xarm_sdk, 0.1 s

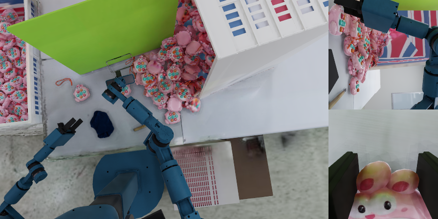R 669 -101 49, 30 17 -94, 18 -98 -12, 40. L 451 118 170, 63 -78 1, -1 1 100, 71. Camera 343 -318 1206, 11 -1 -99, -11 -99 0
right.set_servo_cartesian([668.7, -100.8, 49.2, -172.9, -18.5, 8.0])
right.set_gripper_position(468)
left.set_servo_cartesian([450.9, 118.1, 170.2, 89.3, -0.1, 38.9])
left.set_gripper_position(837)

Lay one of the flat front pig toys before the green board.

right.set_servo_cartesian([668.1, -101.2, 41.0, -173.1, -18.4, 8.2])
right.set_gripper_position(0)
left.set_servo_cartesian([450.8, 118.1, 170.1, 89.3, -0.1, 38.8])
left.set_gripper_position(850)
